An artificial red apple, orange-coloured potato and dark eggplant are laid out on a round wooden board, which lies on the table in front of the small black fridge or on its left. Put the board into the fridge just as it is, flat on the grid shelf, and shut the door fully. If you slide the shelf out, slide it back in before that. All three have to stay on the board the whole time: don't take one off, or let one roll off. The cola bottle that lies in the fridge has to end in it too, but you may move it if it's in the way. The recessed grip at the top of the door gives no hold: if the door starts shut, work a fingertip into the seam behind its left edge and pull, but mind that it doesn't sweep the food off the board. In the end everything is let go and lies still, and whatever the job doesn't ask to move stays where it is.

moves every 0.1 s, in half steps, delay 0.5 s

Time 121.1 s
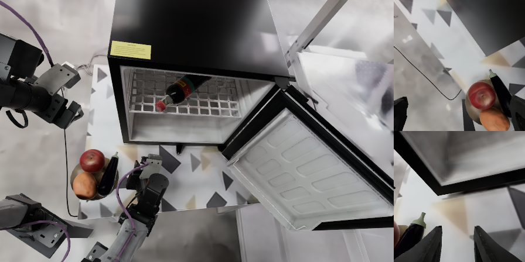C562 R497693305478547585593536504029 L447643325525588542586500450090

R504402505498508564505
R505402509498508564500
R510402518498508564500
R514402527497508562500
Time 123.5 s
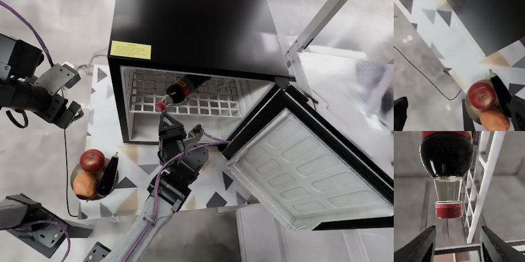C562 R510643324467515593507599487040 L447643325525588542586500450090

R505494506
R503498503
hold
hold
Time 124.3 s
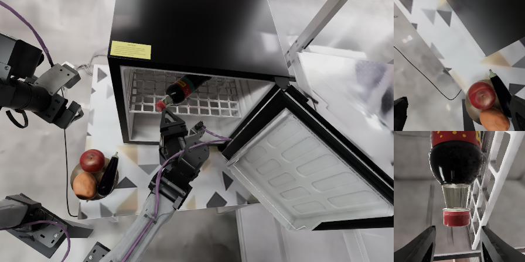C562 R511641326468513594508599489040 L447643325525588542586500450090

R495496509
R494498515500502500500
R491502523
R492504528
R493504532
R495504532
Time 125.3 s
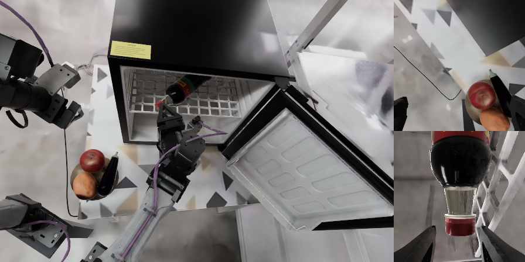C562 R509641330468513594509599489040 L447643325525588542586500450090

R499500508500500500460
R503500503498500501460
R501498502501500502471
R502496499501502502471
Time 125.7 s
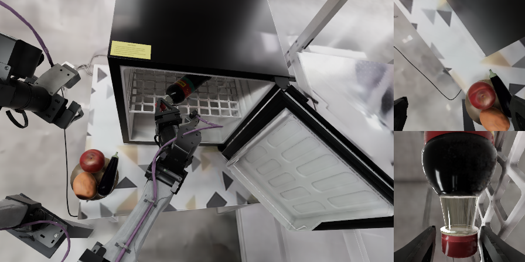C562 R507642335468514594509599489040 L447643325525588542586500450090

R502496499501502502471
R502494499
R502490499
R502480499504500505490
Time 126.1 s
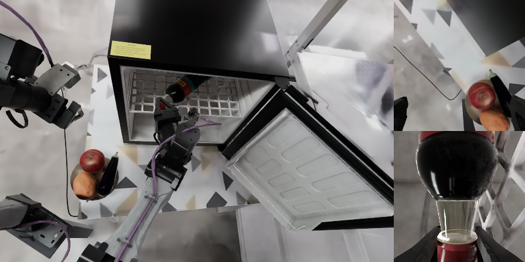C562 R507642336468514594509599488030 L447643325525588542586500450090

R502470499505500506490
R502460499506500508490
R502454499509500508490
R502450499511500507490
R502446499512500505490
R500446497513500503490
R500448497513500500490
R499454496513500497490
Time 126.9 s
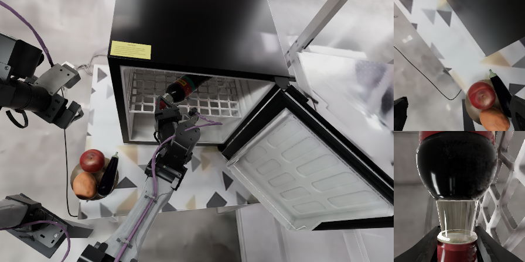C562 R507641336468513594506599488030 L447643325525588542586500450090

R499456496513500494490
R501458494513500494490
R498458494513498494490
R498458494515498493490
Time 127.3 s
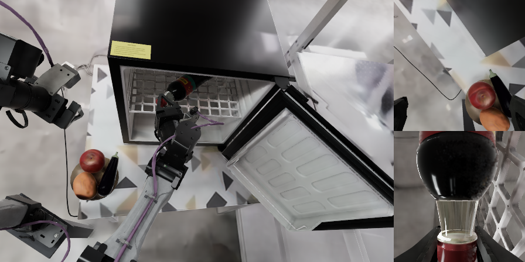C562 R507638337468511594500599488030 L447643325525588542586500450090

R498458494515498493490
R499460496514500491490
R498462494512498493490
R498464494512498493490
R498466494512498493490
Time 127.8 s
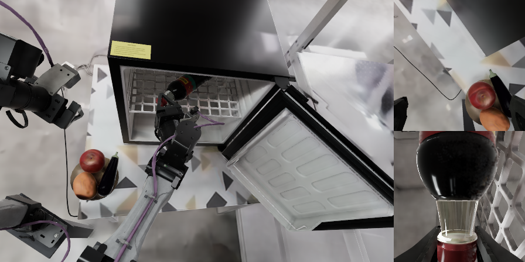C562 R507638337468511594499599488030 L447643325525588542586500450090

R495468494512498493490
R495470494511498491490
R496472495511498491490
R496472495511498491490
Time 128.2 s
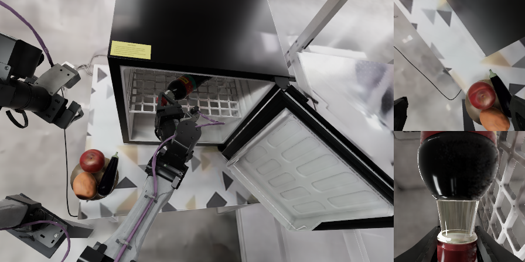C562 R507637337468510594498599488030 L447643325525588542586500450090

R497474497511498491490
R499476498509500492490
R500480500509500492490
R501484502508500494490
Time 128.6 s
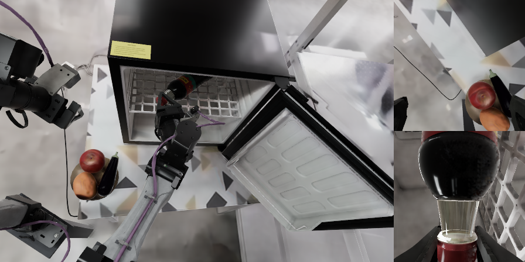C562 R507637337468510594498599489030 L447643325525588542586500450090

R503490503506502495490
R501492502505502496490
R501496502
R504498502
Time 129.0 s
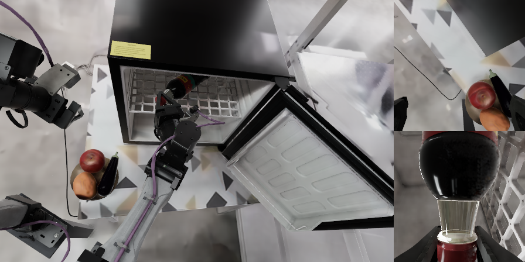C562 R506635336467509594498599490030 L447643325525588542586500450090

R504498502
hold
hold
R503498495502504499490
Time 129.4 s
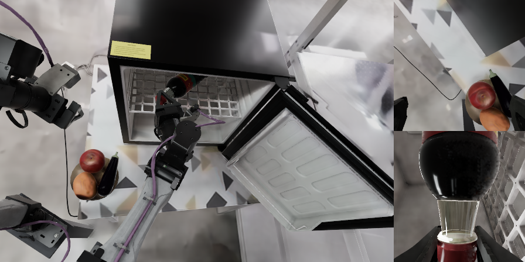C562 R506634336467507594500600492030 L447643325525588542586500450090

R505496488502508499490
R507496471502516499490
R506500457500522500490
R507516440497530503490
R514530435494536505490
R520546432489544509490
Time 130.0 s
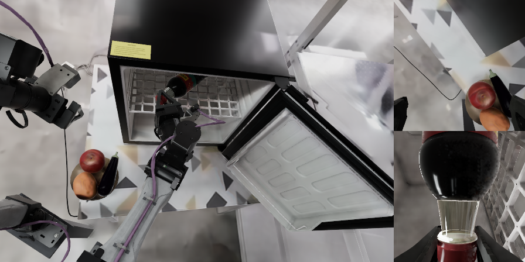C562 R507633336468507594501600493030 L447643325525588542586500450090

R522554435488548510490
R522566435486550514490
R525576436484552515490
R526592440483552517490
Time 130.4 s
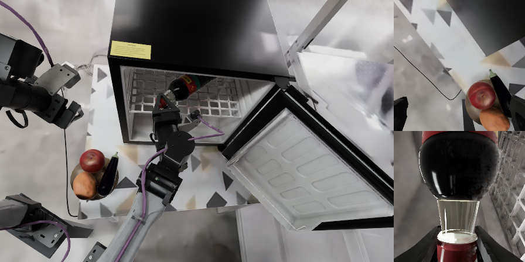C562 R507627328478502598504600499030 L447643325525588542586500450090

R527604444483552517490
R523626458484544515490
R520644468484536515490
R520624486483526514490
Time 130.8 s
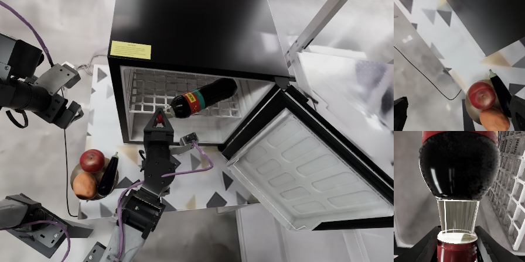C562 R507625314502497600506600503030 L447643325525588542586500450090

R514618499489516512490
R507606505496510508490
R501600507499506506490
R497612515495502507490
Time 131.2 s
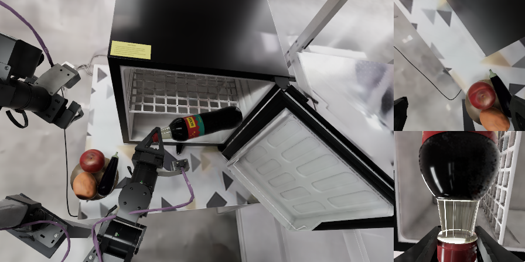C562 R507632305520496598505600503030 L447643325525588542586500450090

R498616523495500507490
R498606523498498507490
R496602527497496505490
R494594531498494507490
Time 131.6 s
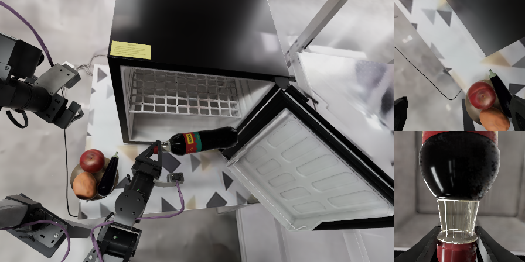C562 R508646303528499596503600500030 L447643325525588542586500450090

R491582533499492506490
R489580540497492505490
R486576545495490507490
R486572555492488506490
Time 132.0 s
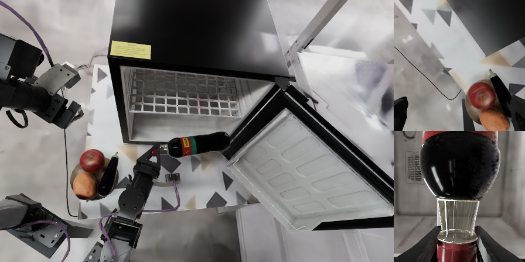C562 R508661307528502596502600497030 L447643325525588542586500450090

R487548541497490505490
R487542547497490505490
R488546554494490505490
R490562567488490507490
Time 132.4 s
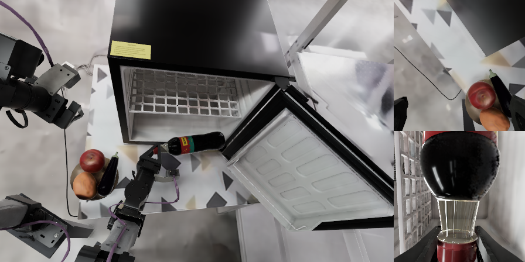C562 R509674314527506596501600494030 L447643325525588542586500450090

R489574571482488507490
R486580571478488508490
R485582564476488509490
R486594565469490507490
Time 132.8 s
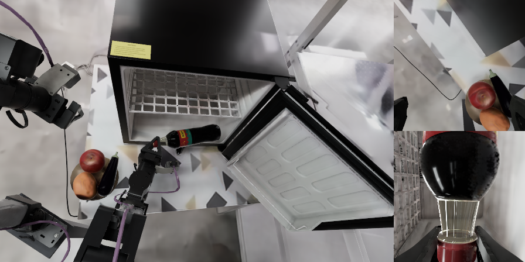C562 R509678323523505597502600494030 L447643325525588542586500450090

R486606558465490508490
R487610541464492506490
R486622527456494503490
R488624517453496500490
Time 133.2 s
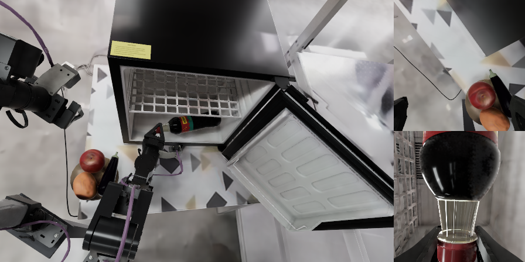C562 R510678336520503598502600497030 L447643325525588542586500450090

R489616512456496500490
R489614506453498497490
R492614499451498494490
R491608495455500493490
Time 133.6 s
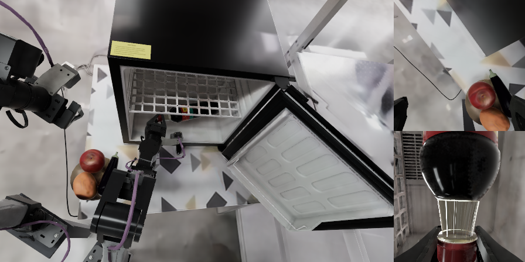C562 R510680347517505598502600495030 L447643325525588542586500450090

R492604494454500491490
R494600492453502490490
R497594490458502493490
R497584490461502493490
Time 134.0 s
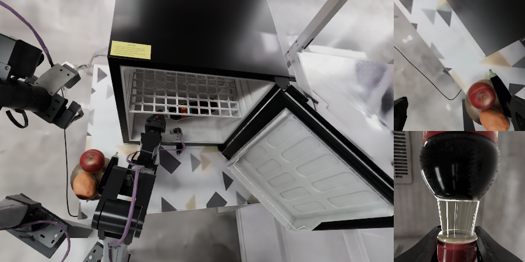C562 R509685351516514598505599485030 L447643325525588542586500450090

R497576490464502494490
R495568491468502495490
R494558492473502496490
R494556487477504498490
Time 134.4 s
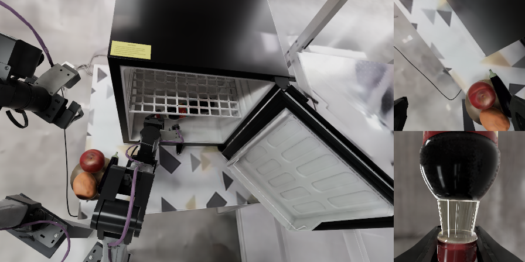C562 R508689353515524596510596474030 L447643325525588542586500450090

R497556484479504499490
R502556483480506501490
R502556483480506501490
R502554483480506501490
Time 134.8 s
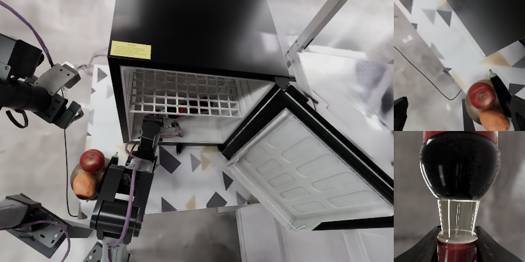C562 R507691355515531594514593467030 L447643325525588542586500450090

R503552485482506500490
R503548485483504501490
R503542487487504500490
R500534490490502500490
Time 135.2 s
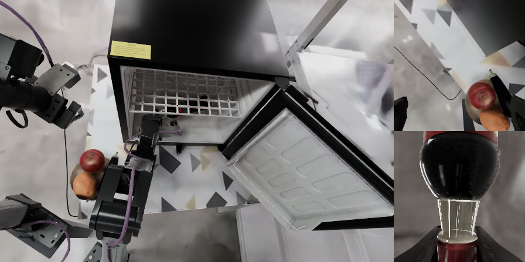C562 R506691355514532594516593466030 L447643325525588542586500450090

R499528493493502501490
R499522493
R499520493
R499518493
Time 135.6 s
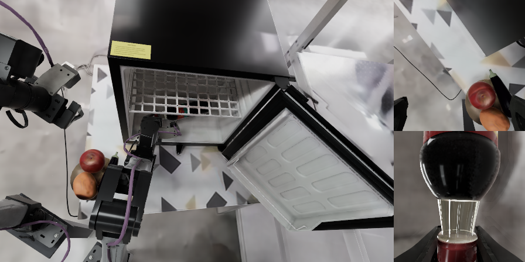C562 R507694354516536592515591462030 L447643325525588542586500450090

R498518494
R498518494
R499516493
R498514494
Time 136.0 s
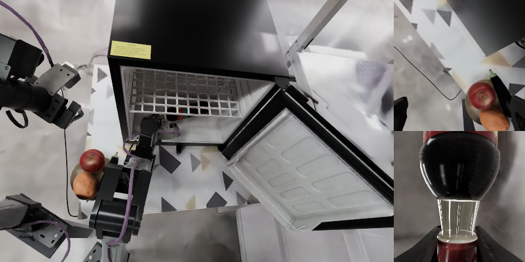C562 R507695354517537591516590460030 L447643325525588542586500450090

R498514494
R498514494
R498514494
R498512494
R499512496
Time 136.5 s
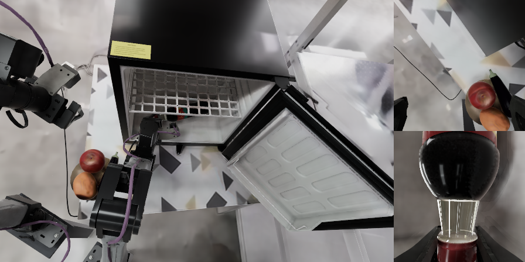C562 R507696354517537591516590460030 L447643325525588542586500450090

R499510496
R497510497
R499510496
R499510496
R497510497
R497508497
R497508497
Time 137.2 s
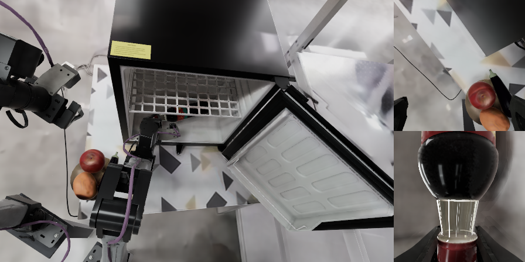C562 R507696353517537591516590460030 L447643325525588542586500450090

R497508497
R499508498
R500508497
R500508497
R499508498
R497508497
R499506498
R500506497
R499506498
R499506498
R499506498
R500506497498500501514
R499506498498500501514
R499504498498500501512
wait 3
R501500494
R500498490
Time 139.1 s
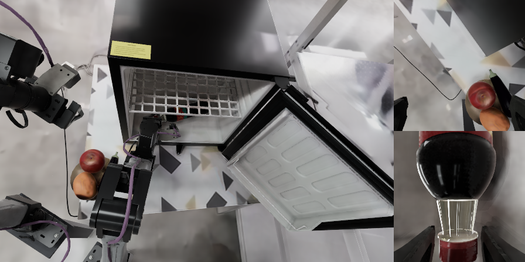C562 R507697353517538591514590459042 L447643325525588542586500450090

R497492477
R496482470
R493474457
R491466448
R488458435
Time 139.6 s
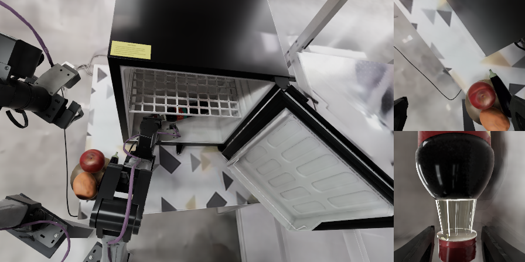C562 R507697353517539591514590459042 L447643325525588542586500450090

R486450426
R488452445
R500448446505500493500
R509450441503500487500
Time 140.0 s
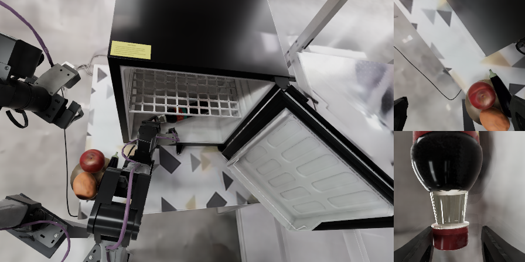C562 R506697347517540590514590458042 L447643325525588542586500450090

R512460439500500487500
R533460442499502480500
R554466446496502473500
R563472441495504468500
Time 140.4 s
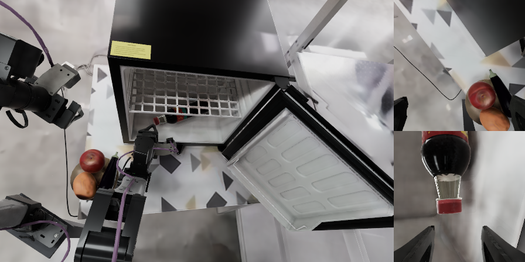C562 R504692336517540590514590458042 L447643325525588542586500450090

R566472441492502465492
R565472444492500465492
R569470446492500465500
R548478461493498472500
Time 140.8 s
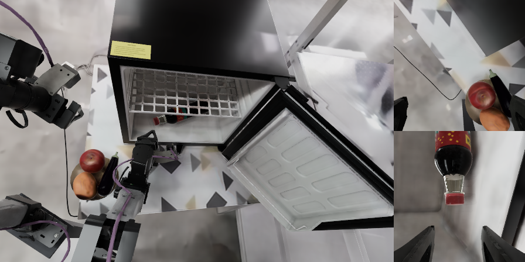C562 R507688328519540590518588457042 L447643325525588542586500450090

R546476465494496474500 L499504498497500497500
R551474464494496474500 L495510497496500495500
R564468458496496473500 L495514494494500492500
R550468467498498476500 L495514494495500494500
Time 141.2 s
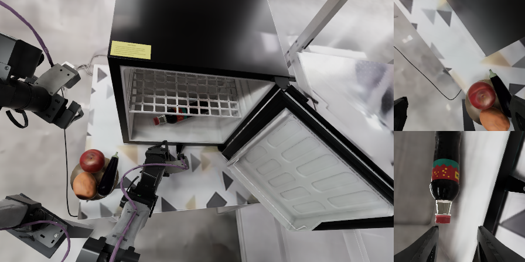C562 R519685318529540587528583452035 L447643325525588542586500450090

R545466473499496477492 L495520491493502488491
R548462474501494476492 L493528488490504482491
R563454469503496475500 L489536483487504477495
R553452477504496476500 L497522487492506481500
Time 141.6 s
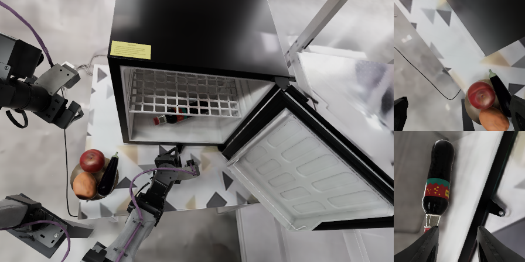C562 R528683312535540585536578448035 L447644325525588541587499450090

R550442485507494476500 L501524486492508478493
R555432488508494475500 L500530484491510474493
R570426484510494474500 L495542481487508472495
R558438486508496478500 L500530484491510476500
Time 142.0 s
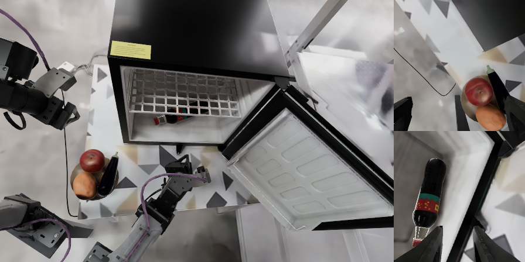C562 R538682306539539583541573446027 L444649324528589536588491453081

R554446487505494478493 L506528485493510475492
R555450486504494479493 L506534485490510472492
R569444480505494478500 L500548482485508469500
R557448484506496479500 L504538486488508473500
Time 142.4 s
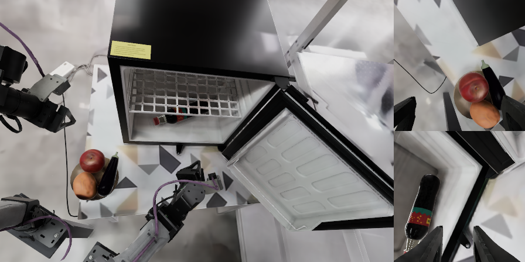C562 R548678301543536583545571445027 L441655322536589529587479455075

R554450484506494479500 L504538486488508473492
R556450483505492478500 L506538485490508472492
R569438477507494474500 L500548482486506467500
R559440480508496475500 L503538485488506473500
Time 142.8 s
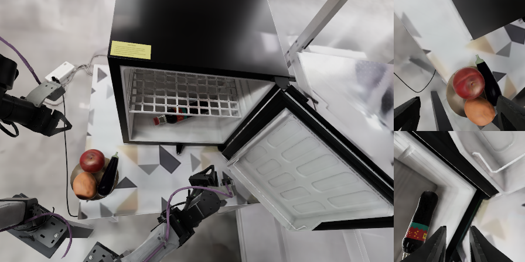C562 R558673297547531583549568446021 L439661320546586523584467457067

R554440481507494474493 L504536483490506472492
R558444479507492474493 L506536482490506469492
R570438471506494472500 L502546477488504466500
R558444473505496475500 L503534482490504472500
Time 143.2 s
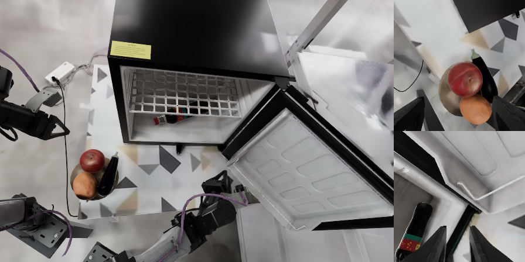C562 R568670292549529582552567446021 L438669318555582516580455460059

R554444474504494473500 L505530481492502471492
R554446471504492473500 L505530481490502469492
R566448464504494471500 L503540475486500465500
R554452468504496473500 L505530478489500470500
